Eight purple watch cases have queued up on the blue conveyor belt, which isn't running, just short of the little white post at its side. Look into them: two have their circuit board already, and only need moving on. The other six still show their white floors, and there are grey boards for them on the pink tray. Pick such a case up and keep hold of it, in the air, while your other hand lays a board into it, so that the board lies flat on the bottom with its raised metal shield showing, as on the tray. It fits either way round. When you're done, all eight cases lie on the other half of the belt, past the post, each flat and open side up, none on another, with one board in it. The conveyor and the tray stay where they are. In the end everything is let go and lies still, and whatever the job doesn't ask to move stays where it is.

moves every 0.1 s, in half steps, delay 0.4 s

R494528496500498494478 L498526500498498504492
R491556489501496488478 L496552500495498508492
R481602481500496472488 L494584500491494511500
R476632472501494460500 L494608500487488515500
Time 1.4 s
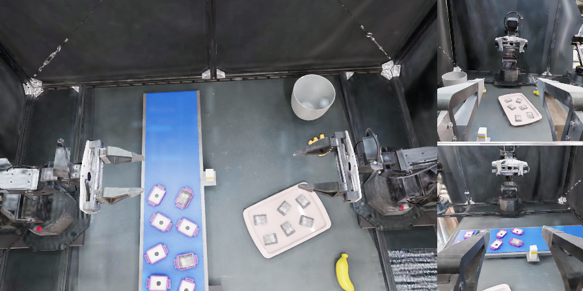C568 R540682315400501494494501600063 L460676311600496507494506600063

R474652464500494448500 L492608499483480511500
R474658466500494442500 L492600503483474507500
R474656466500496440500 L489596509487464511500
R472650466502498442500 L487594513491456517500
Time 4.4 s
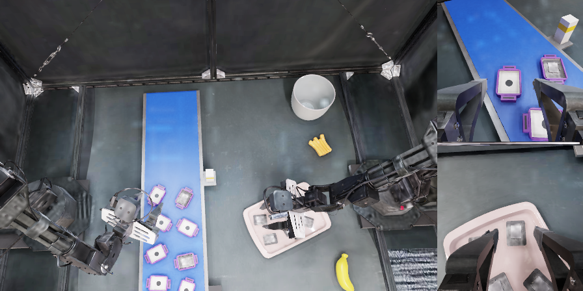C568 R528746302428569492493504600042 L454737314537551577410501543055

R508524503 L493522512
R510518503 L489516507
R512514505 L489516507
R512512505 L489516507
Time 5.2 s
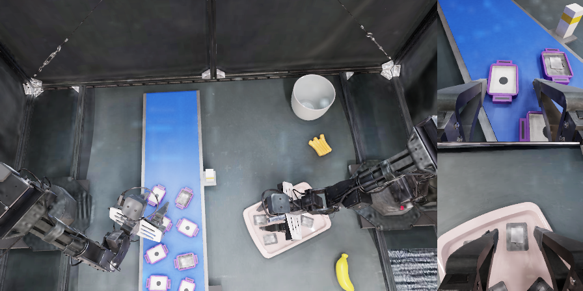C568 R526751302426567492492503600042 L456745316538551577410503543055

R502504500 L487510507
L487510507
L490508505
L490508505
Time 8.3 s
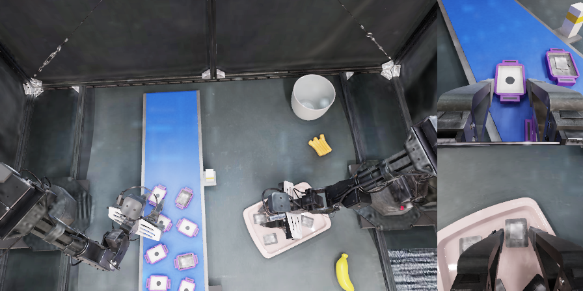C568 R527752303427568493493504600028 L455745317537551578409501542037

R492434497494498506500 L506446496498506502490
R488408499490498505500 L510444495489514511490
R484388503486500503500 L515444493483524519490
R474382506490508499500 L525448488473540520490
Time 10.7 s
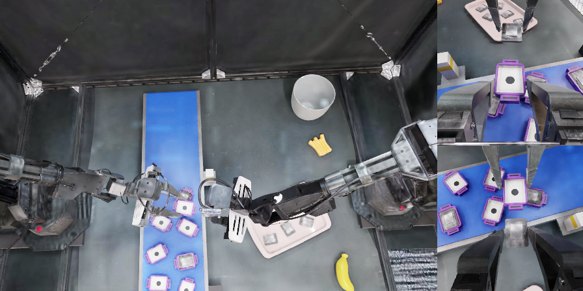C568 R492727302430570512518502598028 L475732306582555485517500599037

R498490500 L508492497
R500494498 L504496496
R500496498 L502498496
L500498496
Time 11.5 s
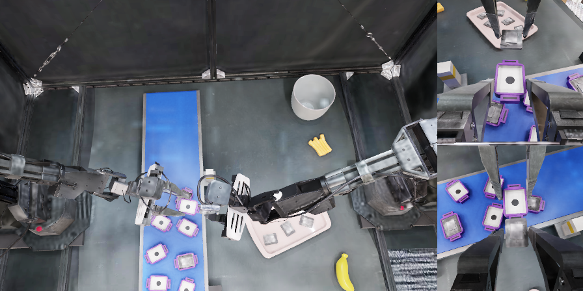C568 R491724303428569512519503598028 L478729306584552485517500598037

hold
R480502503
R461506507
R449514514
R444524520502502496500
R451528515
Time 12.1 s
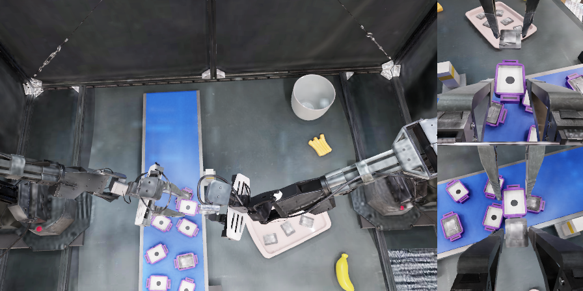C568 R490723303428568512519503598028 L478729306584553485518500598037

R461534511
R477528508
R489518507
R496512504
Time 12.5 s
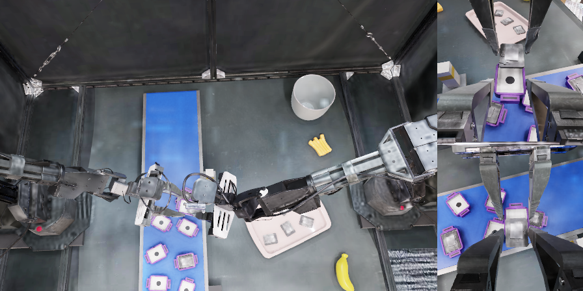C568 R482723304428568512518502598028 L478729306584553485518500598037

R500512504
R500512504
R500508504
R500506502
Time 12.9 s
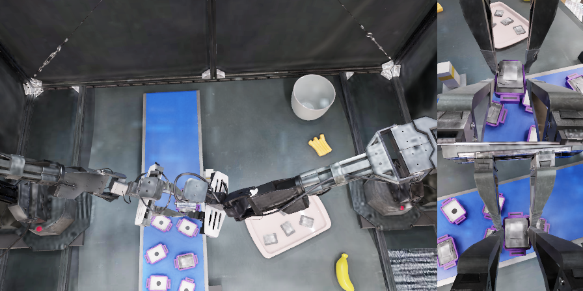C568 R478726305428568512518502598028 L478729306584553485518500598037

hold
hold
hold
hold
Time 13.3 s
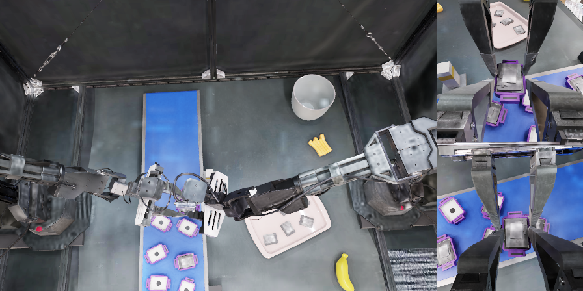C568 R478727306428569512519502598028 L478729306584553485518500598037

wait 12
R500500500500500500514
R502500500500500500506
hold
hold
hold
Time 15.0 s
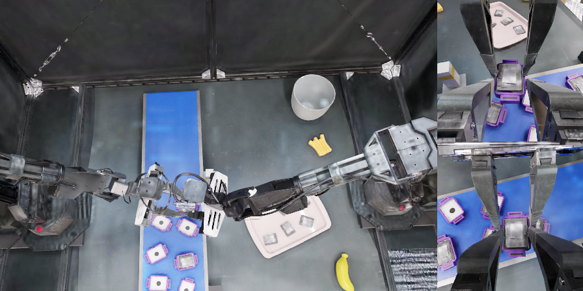C568 R478727306428569512519502598030 L478729306584553485518500598037

hold
hold
hold
hold
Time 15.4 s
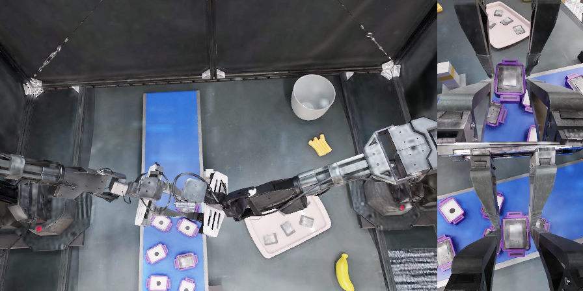C568 R478727306428569512519502598035 L478729306584553485518500598037

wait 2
R526486494500500500507
R553474490500498498507
R596494473493484491500 L498502530502496498490
R626514453487468489500 L494504560504490496490
R632534447482460497500 L488506609504482494490
R626544447482460505500 L480516639506478494490
R624552451489466513500 L477520655506478498490
R601544455491474511500 L477520657504482498490
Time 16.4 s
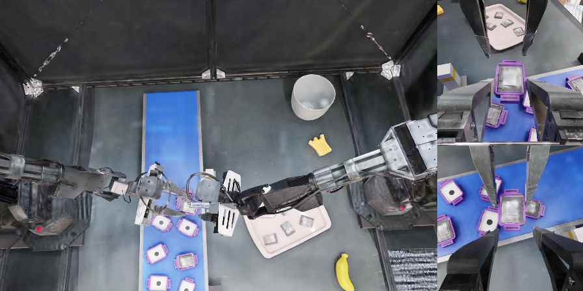C568 R493728303432573505510503599041 L478728309586550487516499599037

R576532467497486512500 L485514601502490500490
R544518479501496510500 L491512545
R564532478504500506500 L492512558498498502490
R590548472506500502500 L488512609498494502490
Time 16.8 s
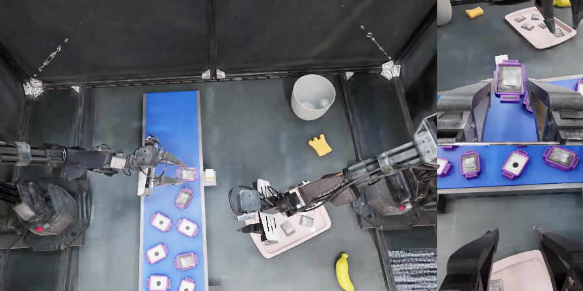C568 R514737296431570484487510599041 L476729335588547500503495600037

R584550470506498500500 L479512657498488504490
R564542478506500498500 L476514665498490506490
R535526492 L479514659498494506490
R516516495 L481514657498494506490
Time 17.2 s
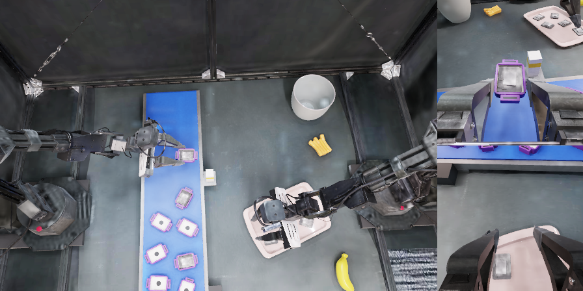C568 R524742292429568483482506598041 L475730345589546501501495600037

R506512498 L483524635498496506490
R504510498 L484532611498498506490
R504508496 L489544571498500506490
R504508498 L491550541497502508490
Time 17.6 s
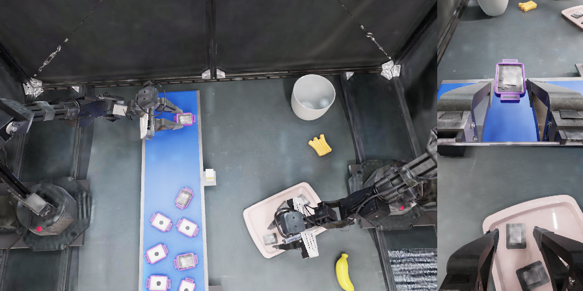C568 R534747289428568484482504598041 L472731374588548506494498600037

R504506496 L495552518
R502504498 L495550510
L496532506
L496514506
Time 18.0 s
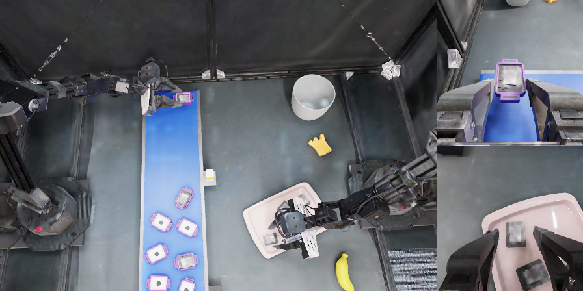C568 R534748289429568485482504598041 L470738392586551505494500600037

L495502508502498500514
L496500506502498500510
L496500506502498500506
L496500506
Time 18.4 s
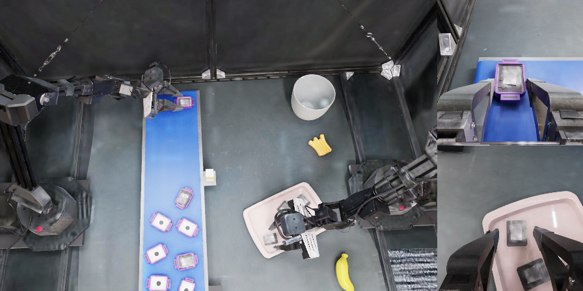C568 R534748288429569485482503598041 L470744392585552504495501600037

L496500506
L496502504
hold
hold
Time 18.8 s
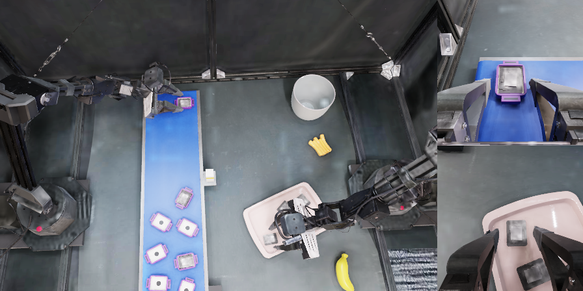C568 R534748288429569485482503598041 L470744392585552504495501600046

hold
hold
L500484498
L500466498
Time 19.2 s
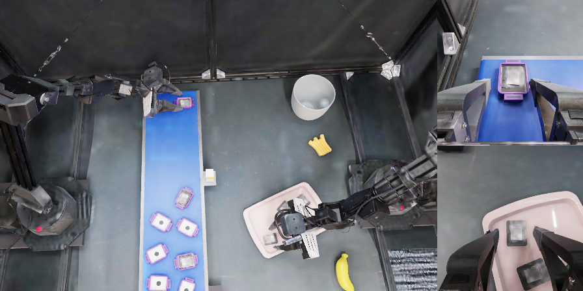C568 R534748288429569485482503598041 L470745393585552505494500600046

L501450486500498500506
L504438476502494500506
L505454430497488508500
L510470386491482515500
L516484355488472523500
L515494347486462529500
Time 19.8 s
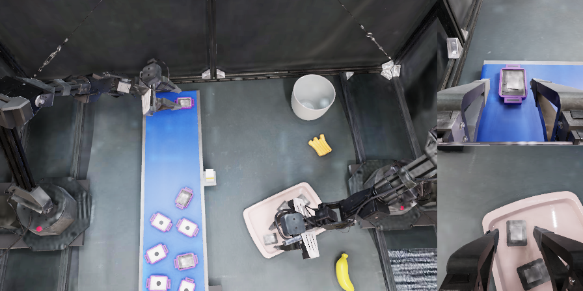C568 R534748288429569485482503598041 L469738393585552508491500600051

L508502358490452529500
L503502372496446526500
L498504386503442520500
L495506393507442517500
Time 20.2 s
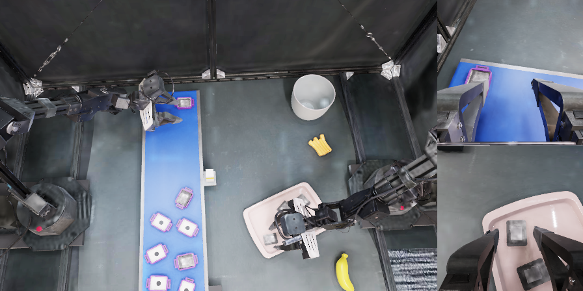C568 R534748288429569485482503598041 L471734372575563518472505596052

L499500398518444507500
L499498396522444502500
L500500382527448492500
L507496372531452484500
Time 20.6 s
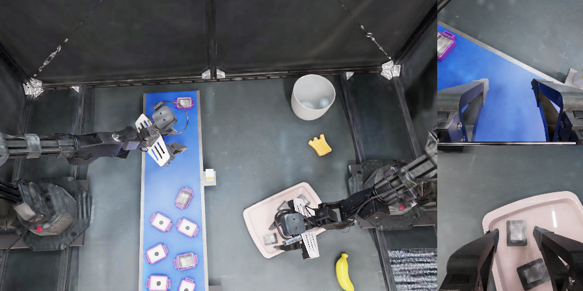C568 R534748288429569485482503598041 L472734354558572538443503582052

L509506374529466482500
L508516384525478482500
L506522418517488485500
L508520442513496491500
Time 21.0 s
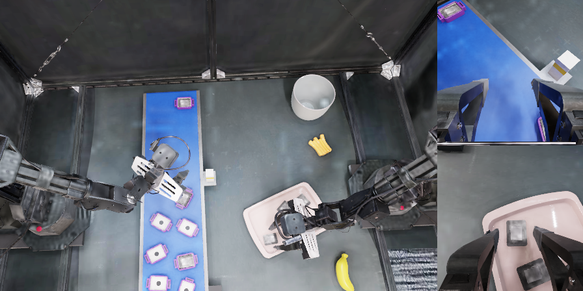C568 R534748288429569485482503598041 L472735331540564566415498553052

L506510470508500495500
L505502486506502496500
L504498494
L506496494
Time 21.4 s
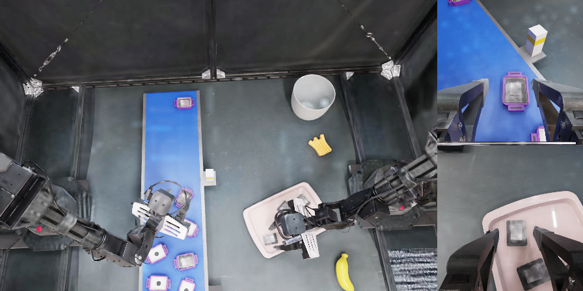C568 R534748288429569485482503598041 L472738315537554575410501544052

L506496494
L504496494
L504496494
L502498498
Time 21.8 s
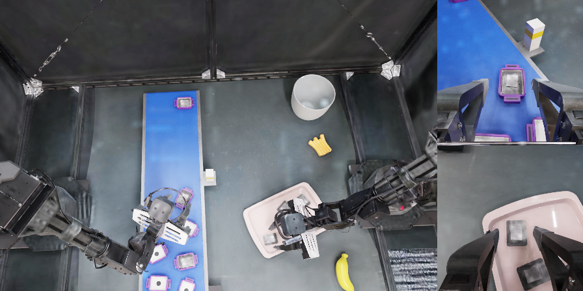C568 R534748288429569485482503598041 L472739314537553577410501543052

L502500500
hold
hold
hold
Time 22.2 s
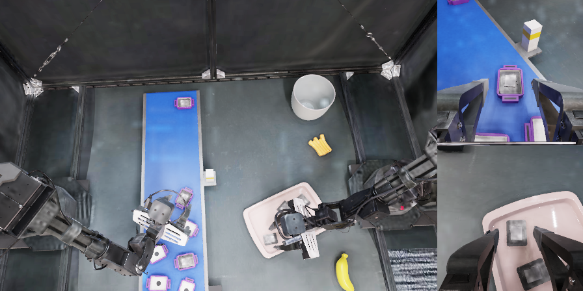C568 R534748288429569485482503598041 L473739313538551577410501544052

L502510506
L505522512
L505530516
L502534522
L499526520
L497518516
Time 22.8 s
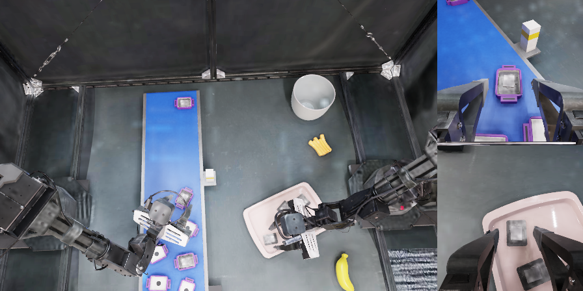C568 R534748288429569485482503598041 L474740313539551577411501545052

L495510514
L493506512
L493504512
L493504514
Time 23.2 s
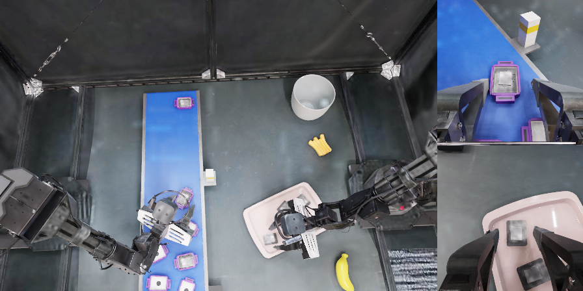C568 R534748288429569485482503598041 L475744314540550576411502545052

L493504512500498502476
L493504510500498502476
L494502506500498502487
L496502504500498502492
